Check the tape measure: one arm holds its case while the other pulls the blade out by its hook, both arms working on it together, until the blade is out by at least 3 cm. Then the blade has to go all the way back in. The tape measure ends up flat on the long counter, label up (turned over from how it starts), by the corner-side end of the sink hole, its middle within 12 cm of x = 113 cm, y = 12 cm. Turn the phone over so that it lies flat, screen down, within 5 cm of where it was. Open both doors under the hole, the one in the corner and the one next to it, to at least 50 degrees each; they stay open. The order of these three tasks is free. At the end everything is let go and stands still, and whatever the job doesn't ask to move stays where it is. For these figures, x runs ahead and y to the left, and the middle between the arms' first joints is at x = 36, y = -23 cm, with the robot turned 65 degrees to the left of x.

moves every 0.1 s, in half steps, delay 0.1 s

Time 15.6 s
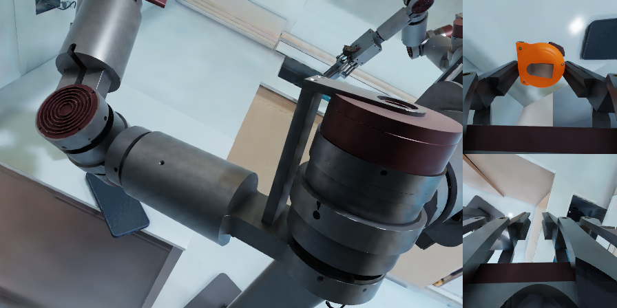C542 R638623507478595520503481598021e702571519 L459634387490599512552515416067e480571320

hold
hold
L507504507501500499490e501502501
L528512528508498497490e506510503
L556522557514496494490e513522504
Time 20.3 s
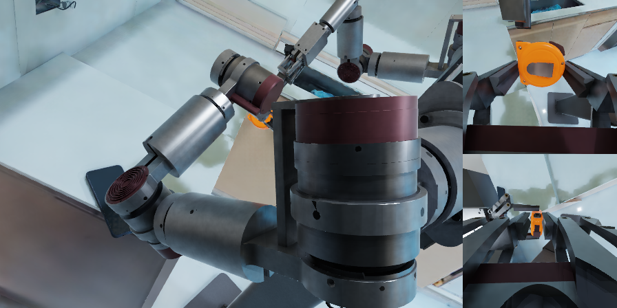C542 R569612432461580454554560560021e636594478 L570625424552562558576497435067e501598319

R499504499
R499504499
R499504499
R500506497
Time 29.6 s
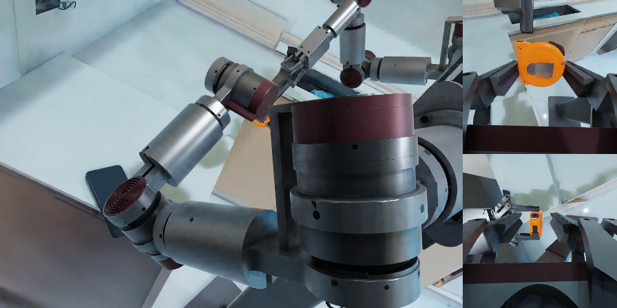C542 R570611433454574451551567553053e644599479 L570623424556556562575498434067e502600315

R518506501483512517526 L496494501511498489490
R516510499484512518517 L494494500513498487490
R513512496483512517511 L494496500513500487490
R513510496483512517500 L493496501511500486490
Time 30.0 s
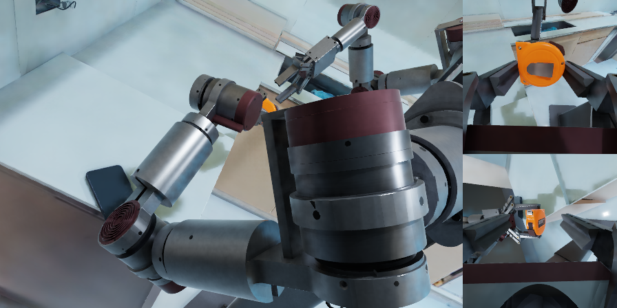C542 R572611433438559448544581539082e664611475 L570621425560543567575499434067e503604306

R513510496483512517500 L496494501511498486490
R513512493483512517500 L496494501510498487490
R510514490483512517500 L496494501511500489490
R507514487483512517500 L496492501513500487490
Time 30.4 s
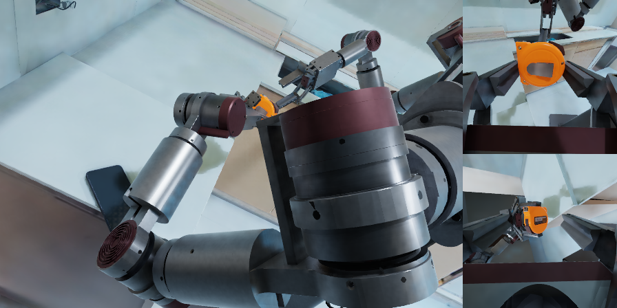C542 R574613432428545448535589529082e681617466 L569620425563533570575498434067e504606301

R504512487484512518500 L496494501511500486490
R501512487483512520500 L496492501511498486490
R499512490482510518500 L496490501511498486490
R496510490482510518500 L496494501511500486490
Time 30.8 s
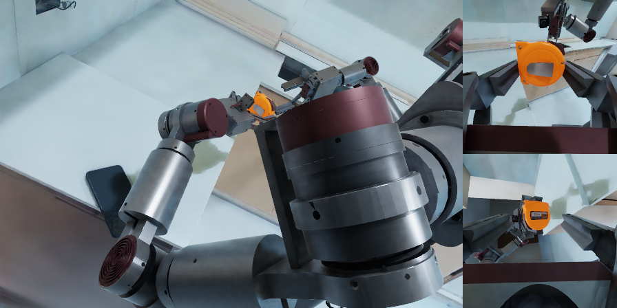C542 R574614430418528450522596518082e697618451 L567618426565521573575499434067e506608297

R492506491482510518500 L497492503511500486490
R487506490482510518500 L499490501511500486490
R484502490483510520500 L499490501511500486490
R483500489484508518500 L499490501510500487490
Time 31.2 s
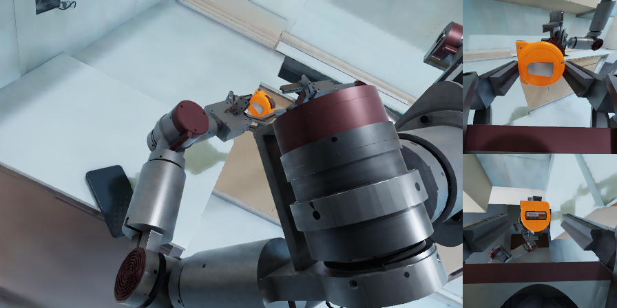C542 R571615429412510454507599508082e703616438 L566616426566508574575500434067e511611296

R489498491487504513500 L500492500507500490490
R490498493493502504500
R487498493
R487498493
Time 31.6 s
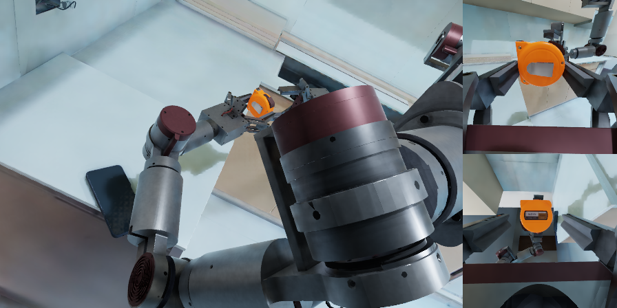C542 R569615427410501456500600501082e701615431 L566616426566502575575498434067e515612296

R487498493
R492500497
R492500497
R492500497e501502510
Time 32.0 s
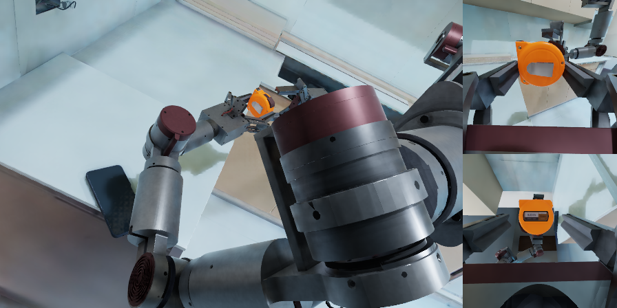C542 R567615426410501456500600501082e700615431 L566616426566502575575498434067e515612296

R492498494e503504511
R493500496
R494500497
R494498497
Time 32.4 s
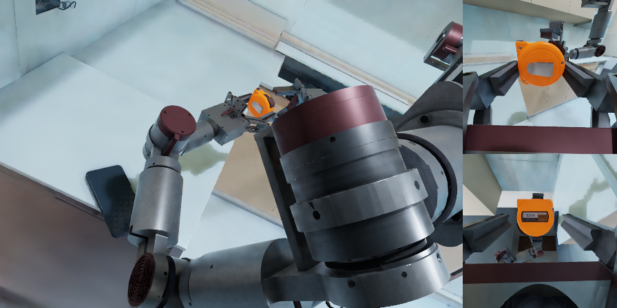C542 R565615425410501456500600501082e700616432 L566616426566502575575498434067e515613296

R494498497
R494498497
R496500499
R496500499
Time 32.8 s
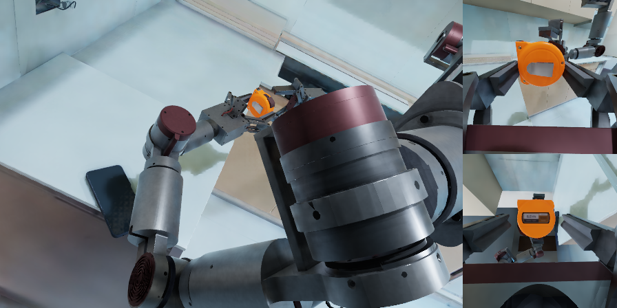C542 R564615425410501456500600501082e699616432 L566616426566502575575498434067e515613296

R494500497
R494500497
R496500499e503502511
R496500499e503502511
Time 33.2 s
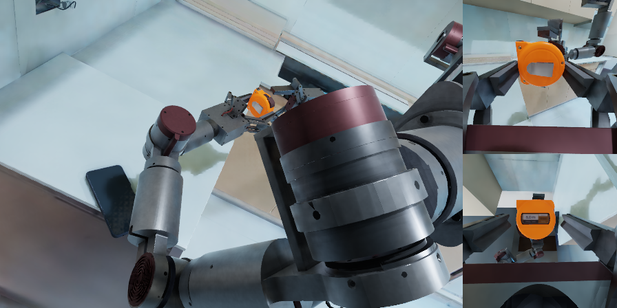C542 R563615424410501456500600501082e698616432 L566616426566502575575498434067e515613296

R496500499
R496498496
R494498497
R496500499
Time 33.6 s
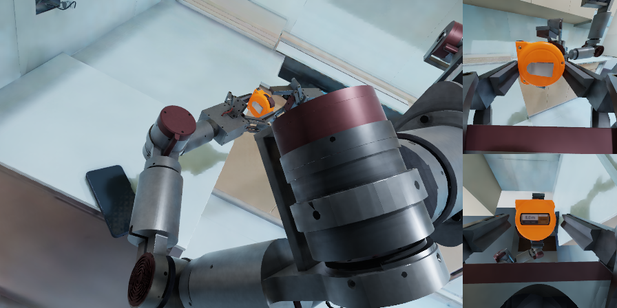C542 R563615424410501456500600501082e699617433 L566616426566502575575498434067e515613296

hold
hold
hold
hold
R500500500500500500460
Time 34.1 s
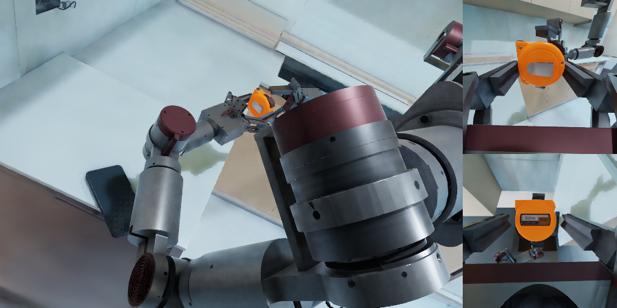C542 R562615424410501456500600501082e698617433 L566616426566502575575498434067e515613296

R499498499500500500460
R499500499500500500460
R500500500500500500460
R501498499500500500460
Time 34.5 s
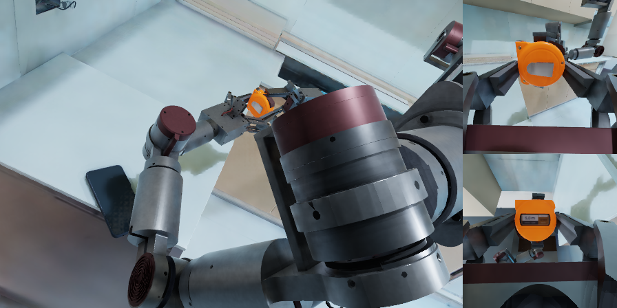C542 R562615424410501456500600501066e698617433 L566616426566502575575498434067e515613296

R500500500500500500460
hold
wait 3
L500500500500500500517
L500500500500500500517
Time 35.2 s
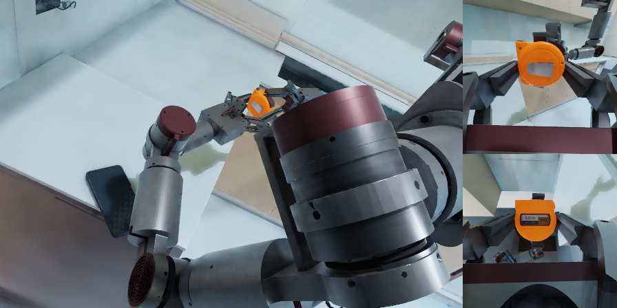C542 R562615424410501456500600501066e698617433 L566616426566502575575498434067e515613296

L500502500500500500515
L500500500500500500505
hold
hold
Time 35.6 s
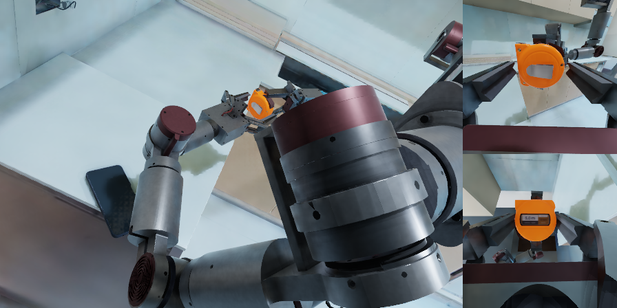C542 R562615424410501456501600501066e698617433 L566616426566502575575498434081e515613297

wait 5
R501470499
R501440499
R504412504
R506398509
R513392516
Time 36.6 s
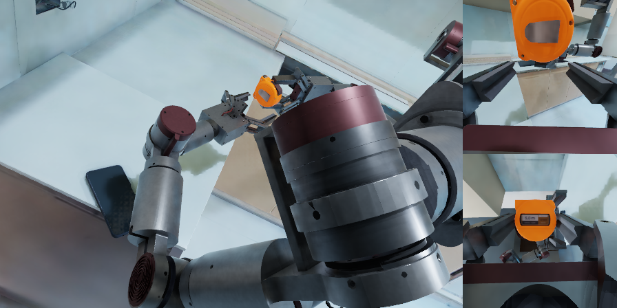C542 R562602424410501456502600499066e697617436 L566616426566502575575498434081e515613297

R518392521
R520398526
R520402526
R510442516
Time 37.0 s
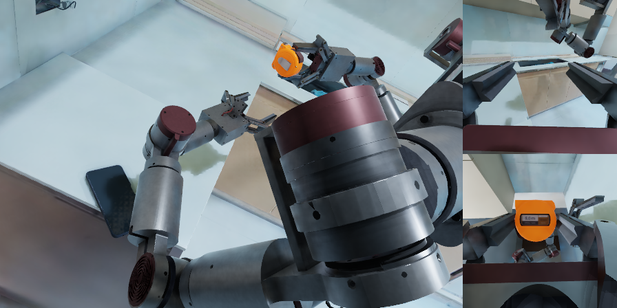C542 R566580428410501456502600499066e691619445 L566616426566502575575498434081e515613297

R500482506506500503490
hold
hold
hold
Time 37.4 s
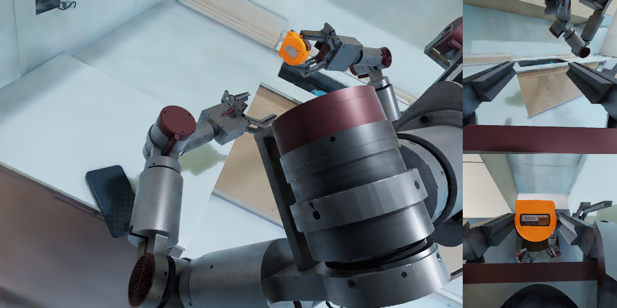C542 R566575430410501456501600501066e687619449 L566616426566502575575498434081e515613297

hold
R497510506503500500490e501500501
R484536521513502496490e494500514
R466572545524504490490e484500532
R452604573535506485490e474498551
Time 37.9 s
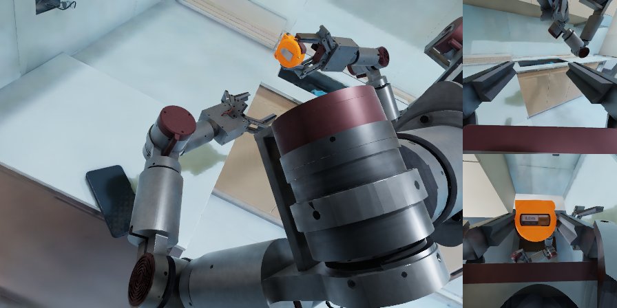C542 R563582434410507458504599510066e686619453 L566616426566502575575498434081e515613297

R447628603547508479490e467494566
R449644636554508475490e460488579
R457652670559506469490e457480588
R471650701562506466490e454470593
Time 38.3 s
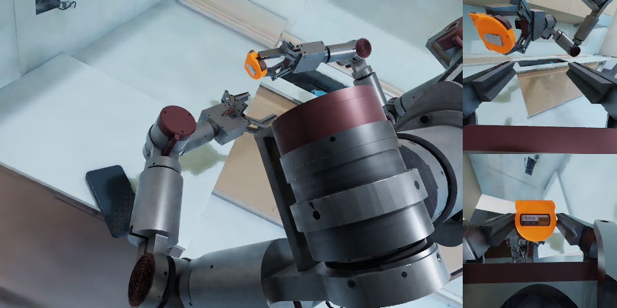C542 R554609456411534468519589541066e680617465 L566616426566502575575498434081e515613297

R492636728562506463490e457462596
R519622746560508458490e459454595
R547598755554508455490e462446595
R574574751547506453490e467440589
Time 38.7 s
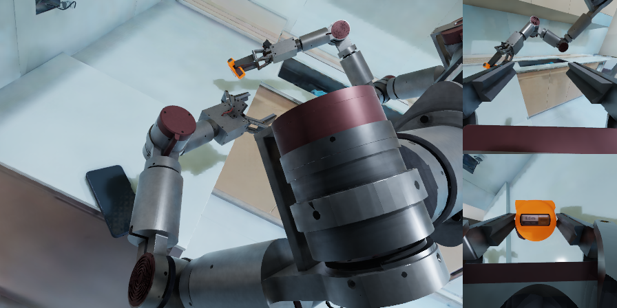C542 R557641509429570497545549575066e671608485 L566616426566502575575498434081e515613297

R595550738540506455490e473436581
R610528710531506458490e480438571
R615514679523506460490e486440562
R611504643516506465490e490446552
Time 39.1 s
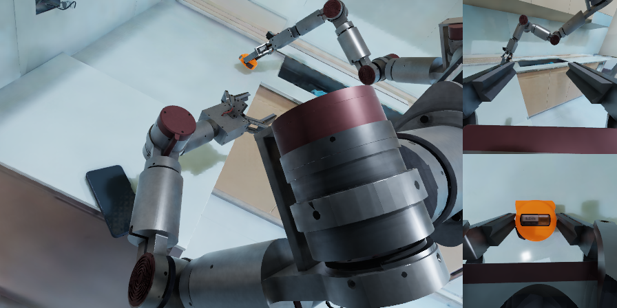C542 R579651552455588517556513582066e666596499 L566616426566502575575498434081e515613297

R597496609509506472490e494454540
R575494575506504480490e497466528
R544494541503502489490e501482516
R517496514e500494506
